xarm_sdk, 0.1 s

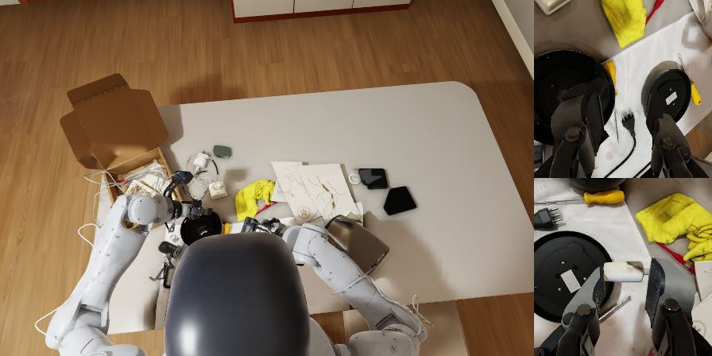R 374 -23 157, 39 56 -73, 90 -39 19, 37. L 453 153 167, 21 -59 -78, -33 -79 52, 34. Camera 74 -46 1225, 41 -1 -91, -6 -100 -2
right.set_servo_cartesian([374.0, -22.6, 157.2, 165.5, -41.1, 76.5])
right.set_gripper_position(261)
left.set_servo_cartesian([452.7, 152.6, 167.1, 146.3, -21.2, -8.9])
left.set_gripper_position(238)

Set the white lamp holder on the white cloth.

right.set_servo_cartesian([321.6, -54.8, 139.9, 173.0, -30.8, 64.5])
right.set_gripper_position(0)
left.set_servo_cartesian([446.8, 177.6, 151.7, 151.9, -19.1, -7.8])
left.set_gripper_position(237)
